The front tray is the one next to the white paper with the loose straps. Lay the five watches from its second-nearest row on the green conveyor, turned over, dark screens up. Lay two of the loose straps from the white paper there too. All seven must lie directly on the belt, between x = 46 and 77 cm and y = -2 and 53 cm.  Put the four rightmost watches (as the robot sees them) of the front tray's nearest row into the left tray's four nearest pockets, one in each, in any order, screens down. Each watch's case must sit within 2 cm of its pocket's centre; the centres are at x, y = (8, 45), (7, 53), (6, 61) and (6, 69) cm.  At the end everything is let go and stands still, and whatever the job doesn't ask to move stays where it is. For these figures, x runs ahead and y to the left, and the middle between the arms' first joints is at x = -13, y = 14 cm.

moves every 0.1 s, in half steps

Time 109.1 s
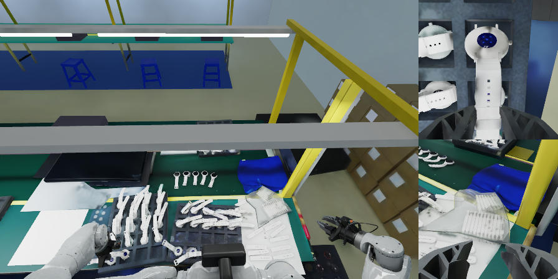C546 R638732335460557572586497551032e617715230 L380774311494600499514500401019e400653257

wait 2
L500510500
L500520500
L500526498
L498526496
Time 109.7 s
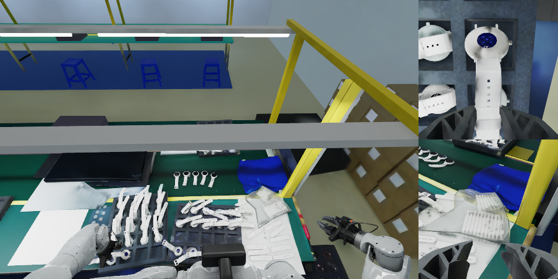C546 R638732335460557572586497551032e617715230 L380777311495600499514500401019e399655258

L496526496
L496526498
L494526498
L494526496500498500490
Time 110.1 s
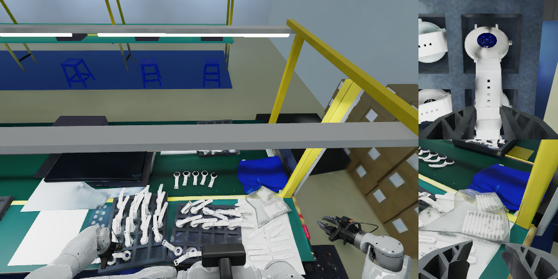C546 R638732335460557572586497551032e617715230 L380782311495600499514500401019e397658260

L492524495
L490524495
L492522495
L494520496
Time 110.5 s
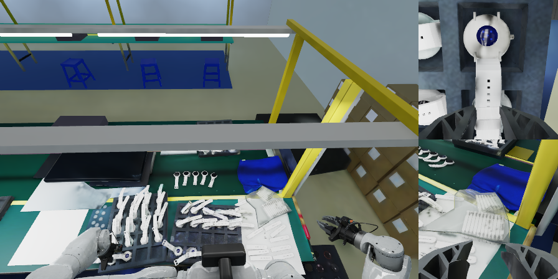C546 R638732335460557572586497551032e617715230 L378786311495600500515500401019e396661261

L498514496
L498510496
L498506498500500500516
L498504498500500500516
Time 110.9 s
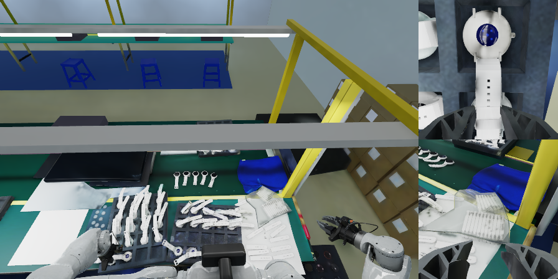C546 R638732335460557572586497551032e617715230 L378788311495600500515500401026e395662261

L498502498500500500514
hold
hold
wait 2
L500488500
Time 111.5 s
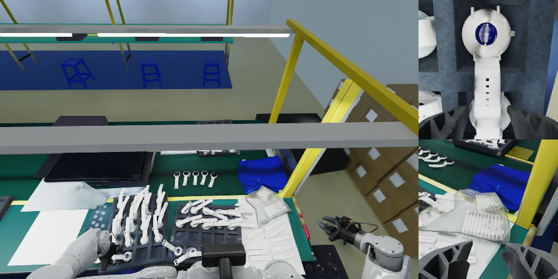C546 R638732335460557572586497551032e617715230 L378788311495600499515500401033e395662261

L500476500
L502480500
L504480502
L504474502
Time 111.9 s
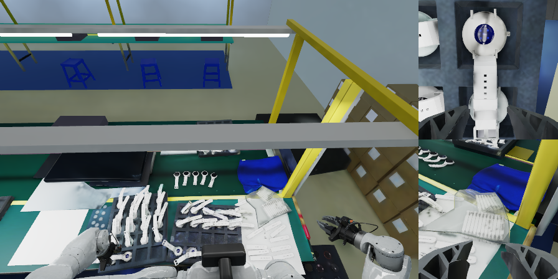C546 R638732335460557572586497551032e617715230 L378784310495600499515500401033e397659260

L500478504
L502478504
L504472502
L502478504
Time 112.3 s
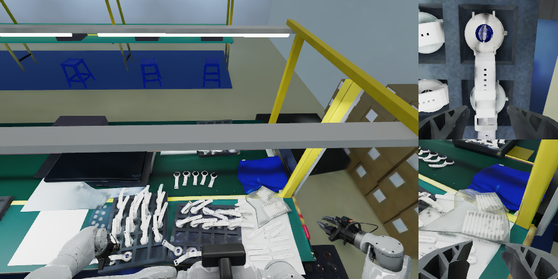C546 R638732335460557572586497551032e617715230 L378781310495600499515500401033e398657259

L504490504
L504498502
L502498504
L502498504
L502498504
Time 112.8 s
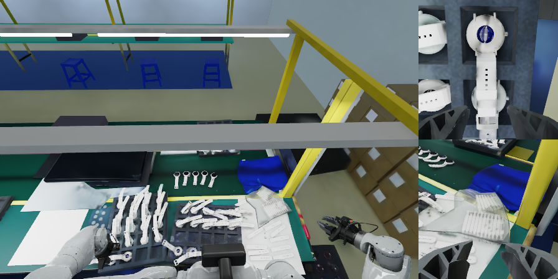C546 R638732335460557572586497551032e617715230 L378780310495600499514500401033e398656259

hold
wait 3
L539498511503506490500e500502496
L636490535508520466500e497508486
L739468554514538445500e496516476
